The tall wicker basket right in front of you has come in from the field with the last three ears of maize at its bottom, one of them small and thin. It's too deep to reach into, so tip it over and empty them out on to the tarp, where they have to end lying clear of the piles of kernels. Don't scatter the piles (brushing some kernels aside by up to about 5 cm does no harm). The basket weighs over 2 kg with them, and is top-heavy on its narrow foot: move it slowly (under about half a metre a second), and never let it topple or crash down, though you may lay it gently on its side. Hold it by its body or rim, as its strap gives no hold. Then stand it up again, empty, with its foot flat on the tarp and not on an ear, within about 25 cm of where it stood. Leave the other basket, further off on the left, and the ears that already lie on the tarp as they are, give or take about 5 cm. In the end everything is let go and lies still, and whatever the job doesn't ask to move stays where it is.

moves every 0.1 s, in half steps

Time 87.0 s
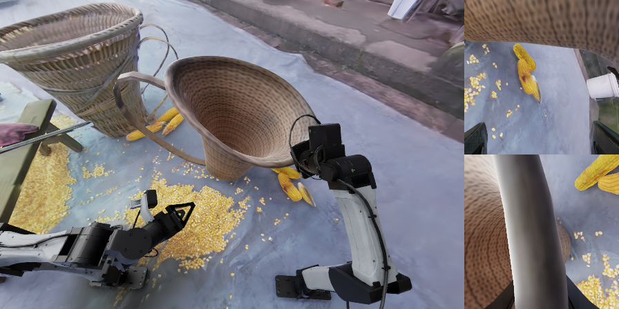C551 R557626356494569572540568438023 L472634312559533573554416494069

R534476495509522503490
R534476495509522501490
R532476496509520501490
R530478494509518501490
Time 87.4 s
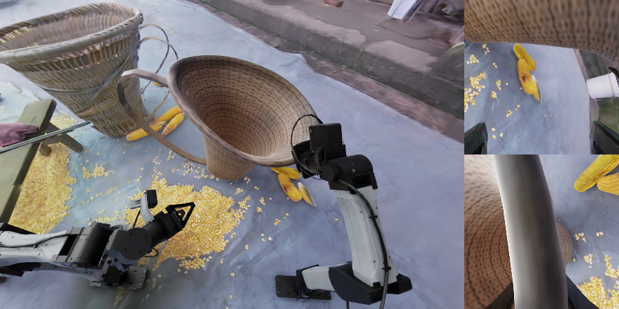C551 R558625355496568573536569437023 L472634312559533573554416494069

R526482496508514499490
R522484497508510497490
R518484496507508496490
R516486497507506496490
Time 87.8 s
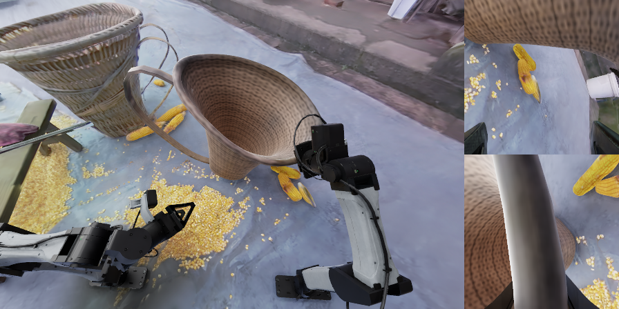C551 R560625355499568573533569436023 L472634312559533573554416494069

R510488499507504496490
R506490500
R500494500
R492502501
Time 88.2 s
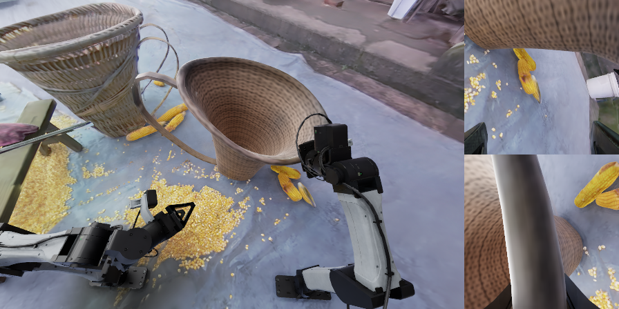C551 R563622355504565576533571437024 L472634312559533573554416494069

R488506502497494505490
R484508501497492505490
R484508501497492505490
R485508501496492506490
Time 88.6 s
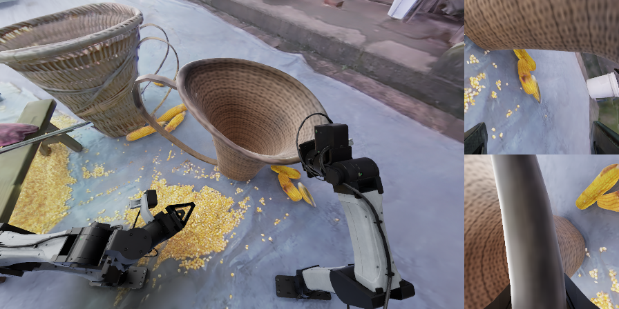C551 R563622355504564576534571438024 L472634312559533573554416494069

R485510501496494506490
R485510501496494506490
R485510499496494506490
R485510499496494506490
R472506503495494504490
R458504508494496500490
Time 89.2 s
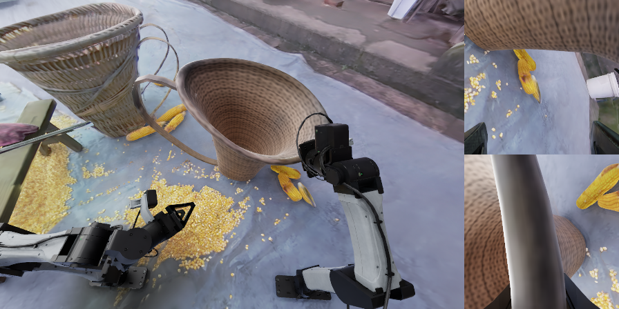C551 R563622355504564576534571438024 L472634312559533573554416494069

R441500513495496497490
R434498518495496497490
R442500517494496500490
R447504518494496502490
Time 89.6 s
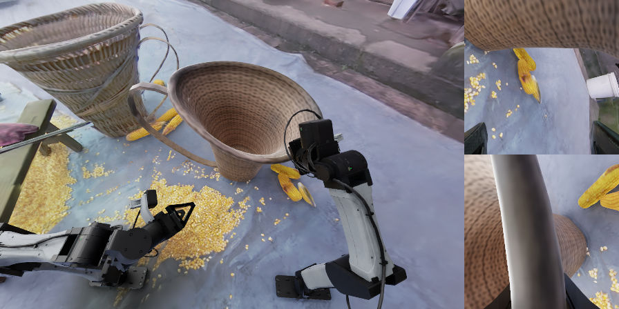C551 R557620356507565576539568438024 L472634312559533573554416494069

R449506517495498504490
R448508515496498506490
R453508516494498508490
R455510517494498508490
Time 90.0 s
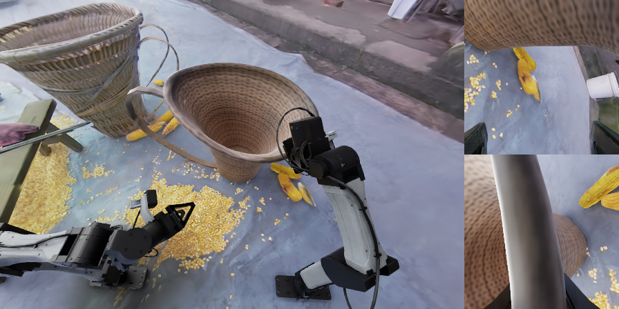C551 R553619357509565576541567438024 L472634312559533573554416494069

R455510517495500510490
R453512516495500510490
R456512515495498510490
R457512517496498512490
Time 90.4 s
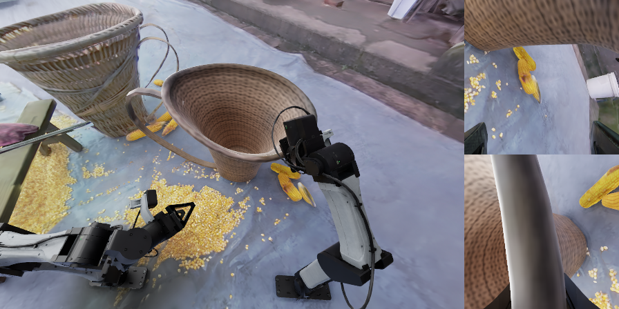C551 R551619357510565575542566437024 L472634312559533573554416494069

R457512517496498512490
R459514516496498512490
R461514515496498512490
R461514515496496512490
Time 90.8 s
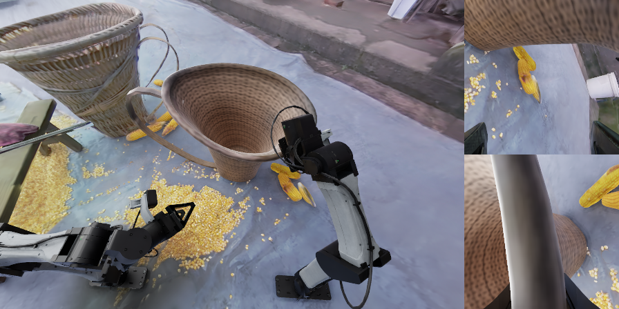C551 R551619358511565575541566437024 L472634312559533573554416494069

R461514515496496512490
R461514515496496512490
R465514514497496509490
R468514513497496509490
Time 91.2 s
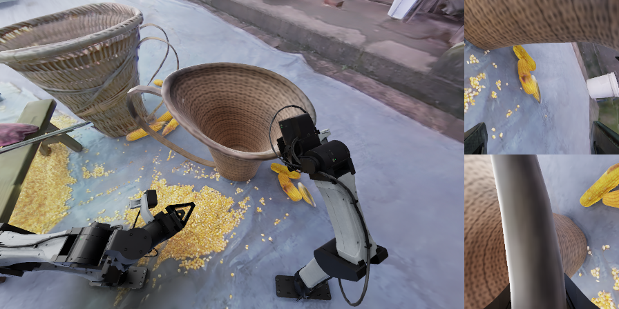C551 R550619358512565575540566437024 L472634312559533573554416494069

R474514511497496509490
R476514510496494508490
R476514510496494508490
R483516506492492496540
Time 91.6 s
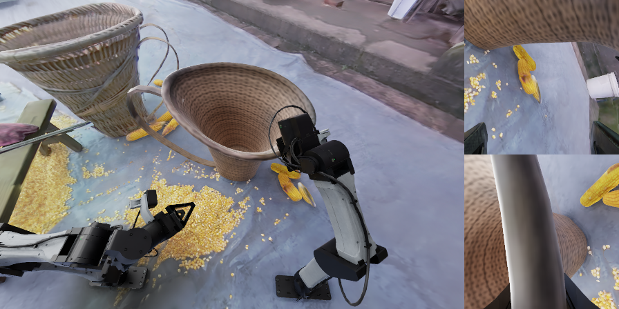C551 R549619358511565576539567437028 L472634312559533573554416494069

R492516501490488484540
R501516496490486478540
R508524487487482467529
R518510477492484469522
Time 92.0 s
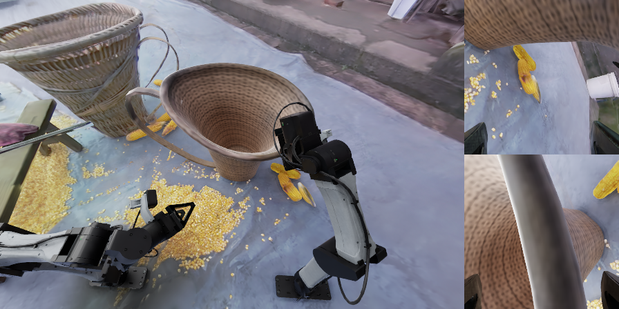C551 R548616359508562578530573439085 L472634312559533573554416494069

R527496468497486472509
R544474447504490475500
R556462435509492476500
R568462427512498479500
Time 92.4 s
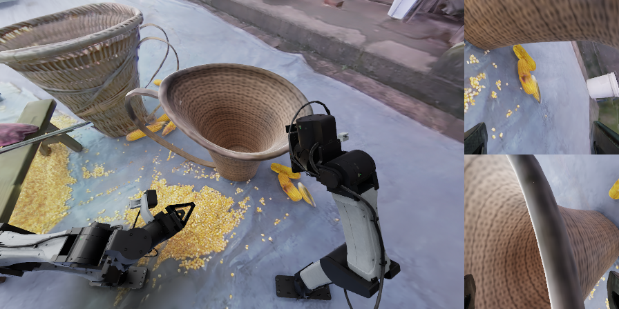C551 R553605352506551586522583449090 L472634312559533573554416494069

R574470425510504480500
R562496439502502476500
R547518459494500470500
R532538477487496467500
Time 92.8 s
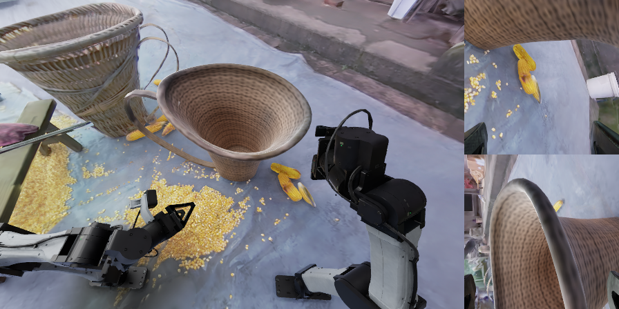C551 R562595342508539592510591460090 L472634312559533573554416494069

R521544489482496464500
R518546490481494462500
R516544490481494462500
R515542493480492460500
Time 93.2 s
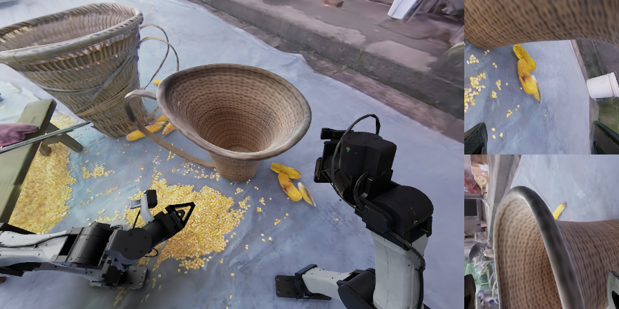C551 R565595340510538592507592462090 L472634312559533573554416494069

R515542493481492462500
R515546493481492462500
R516546490481492462500
R512546492478492461500
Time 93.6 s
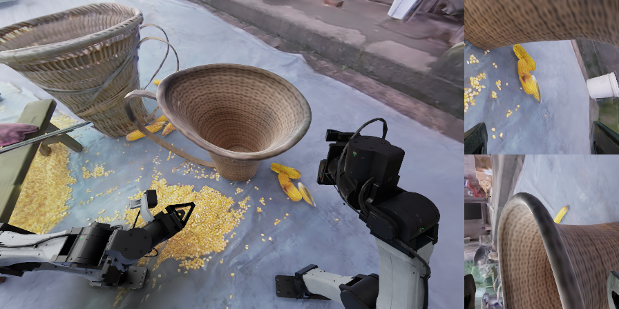C551 R567595338511536593505593464090 L472634312559533573554416494069

R508546497478490461500
R503548503476490460500
R504550505476490460500
R502548506476490460500
